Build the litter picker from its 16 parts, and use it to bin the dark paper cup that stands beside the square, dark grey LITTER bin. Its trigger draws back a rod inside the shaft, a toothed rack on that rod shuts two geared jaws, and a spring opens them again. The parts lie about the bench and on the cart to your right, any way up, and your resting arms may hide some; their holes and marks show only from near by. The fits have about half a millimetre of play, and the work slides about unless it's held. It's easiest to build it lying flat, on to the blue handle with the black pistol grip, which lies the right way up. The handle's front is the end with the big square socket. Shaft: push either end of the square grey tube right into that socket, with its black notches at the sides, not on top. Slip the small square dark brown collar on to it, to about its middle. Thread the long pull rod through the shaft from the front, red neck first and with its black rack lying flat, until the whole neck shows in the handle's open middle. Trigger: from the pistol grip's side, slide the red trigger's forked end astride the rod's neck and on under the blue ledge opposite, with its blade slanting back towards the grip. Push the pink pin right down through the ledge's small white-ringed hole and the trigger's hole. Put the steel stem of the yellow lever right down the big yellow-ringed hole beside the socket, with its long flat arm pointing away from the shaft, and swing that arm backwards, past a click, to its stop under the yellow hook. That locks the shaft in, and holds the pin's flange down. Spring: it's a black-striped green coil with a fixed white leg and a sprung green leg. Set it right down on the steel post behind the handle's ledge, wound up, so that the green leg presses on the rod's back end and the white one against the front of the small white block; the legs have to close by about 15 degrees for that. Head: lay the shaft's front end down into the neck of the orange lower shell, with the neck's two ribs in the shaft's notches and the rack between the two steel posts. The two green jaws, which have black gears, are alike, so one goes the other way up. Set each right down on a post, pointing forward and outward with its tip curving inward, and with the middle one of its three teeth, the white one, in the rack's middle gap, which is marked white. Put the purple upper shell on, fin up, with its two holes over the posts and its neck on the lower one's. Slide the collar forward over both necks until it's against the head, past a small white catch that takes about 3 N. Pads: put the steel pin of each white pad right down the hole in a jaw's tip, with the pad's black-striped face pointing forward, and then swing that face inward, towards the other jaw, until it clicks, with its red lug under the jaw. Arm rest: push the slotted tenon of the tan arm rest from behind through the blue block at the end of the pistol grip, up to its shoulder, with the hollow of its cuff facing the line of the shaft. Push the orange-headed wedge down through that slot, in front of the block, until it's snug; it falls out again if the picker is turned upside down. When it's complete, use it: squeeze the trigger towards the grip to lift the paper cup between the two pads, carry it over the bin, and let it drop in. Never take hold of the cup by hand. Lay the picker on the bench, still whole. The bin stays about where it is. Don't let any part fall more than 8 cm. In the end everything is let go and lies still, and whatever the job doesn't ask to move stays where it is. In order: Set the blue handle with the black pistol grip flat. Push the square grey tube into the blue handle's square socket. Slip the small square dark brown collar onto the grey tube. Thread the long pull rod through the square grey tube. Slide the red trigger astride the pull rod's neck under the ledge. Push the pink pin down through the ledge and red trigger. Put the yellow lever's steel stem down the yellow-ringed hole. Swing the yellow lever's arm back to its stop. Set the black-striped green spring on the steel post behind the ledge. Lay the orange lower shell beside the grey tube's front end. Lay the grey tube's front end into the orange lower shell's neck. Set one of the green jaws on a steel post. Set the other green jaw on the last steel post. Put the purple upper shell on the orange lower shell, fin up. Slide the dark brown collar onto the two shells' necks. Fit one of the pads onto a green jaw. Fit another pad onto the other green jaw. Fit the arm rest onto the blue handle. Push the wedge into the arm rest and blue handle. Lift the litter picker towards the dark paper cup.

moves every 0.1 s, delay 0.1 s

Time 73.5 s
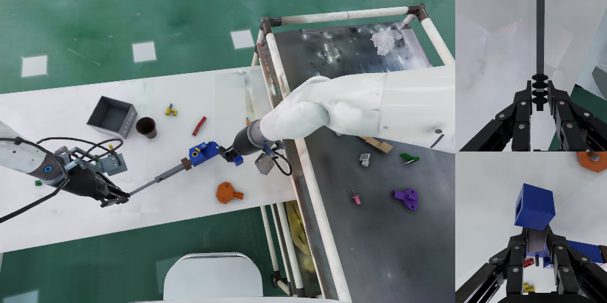C572 R507684310470595509437488423022e577552282 L428685271527595485551473418018e387553247

L521500512
L519501510
L513501506
L509501504
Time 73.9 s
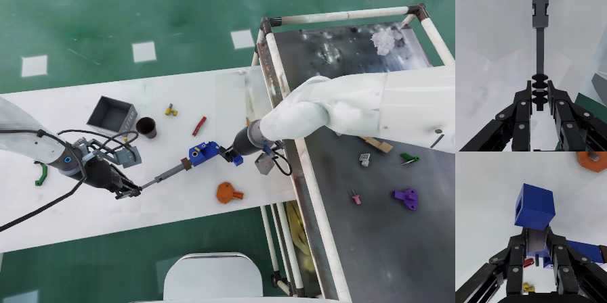C572 R507684310470595509437488423022e577552282 L436685276528595485550473418018e391555252

L508501504
L508501504
L506501503
L505501502
